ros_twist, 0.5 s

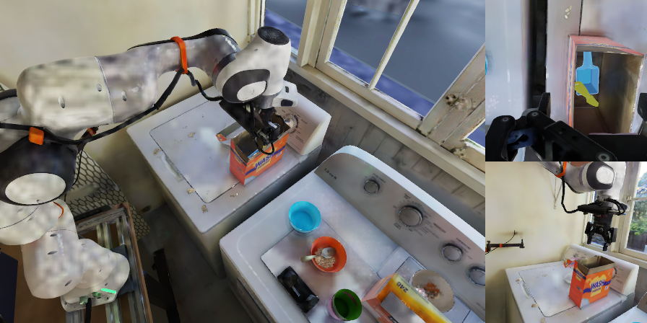R 609 107 315, -1 10 -99, -30 95 10, 88. Camera 350 -367 923, 24 53 -81, 91 -41 0

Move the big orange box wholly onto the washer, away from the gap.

finished: true
